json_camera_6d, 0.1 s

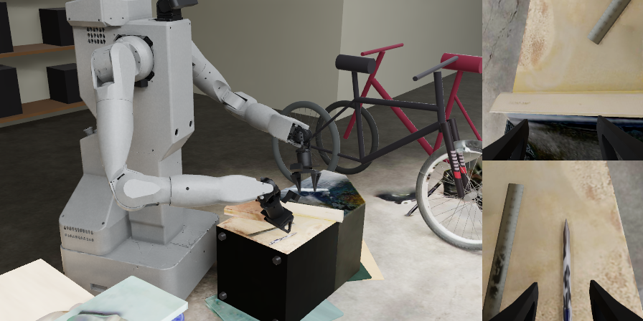R 152 241 1847, 34 68 65, 63 35 -70, 44. L 258 112 2008, 9 100 -3, -88 9 46, 59. Camera 908, 0 -94 -34
{"right": {"position": [0.152, 0.241, 1.847], "rotation": [0.700, -0.647, 0.302, 0.626, 0.352, -0.696], "gripper": 0.044}, "left": {"position": [0.258, 0.112, 2.008], "rotation": [-0.465, 0.018, -0.885, -0.881, 0.091, 0.465], "gripper": 0.059}}

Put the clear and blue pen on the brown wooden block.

{"right": {"position": [0.151, 0.260, 1.853], "rotation": [0.694, -0.650, 0.308, 0.634, 0.350, -0.690], "gripper": 0.037}, "left": {"position": [0.258, 0.112, 2.008], "rotation": [-0.466, 0.019, -0.885, -0.880, 0.091, 0.466], "gripper": 0.059}}
